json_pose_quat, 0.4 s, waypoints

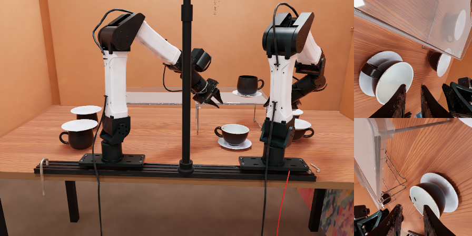R 249 -291 149, 49 59 -64, -56 -35 -75, 22. L 272 -102 159, 32 -66 -67, 28 -61 74, 20. Camera -806 8 443, 95 5 -31, 5 -100 0
{"right": {"position": [0.249, -0.291, 0.149], "rotation": [0.411, -0.815, 0.396, -0.101], "gripper": 0.022}, "left": {"position": [0.272, -0.102, 0.159], "rotation": [0.392, 0.893, 0.200, 0.094], "gripper": 0.020}}

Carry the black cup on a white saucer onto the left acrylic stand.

{"right": {"position": [0.176, -0.253, 0.058], "rotation": [0.426, -0.835, 0.315, -0.148], "gripper": 0.023}, "left": {"position": [0.188, -0.077, 0.061], "rotation": [0.423, 0.866, 0.236, 0.120], "gripper": 0.023}}
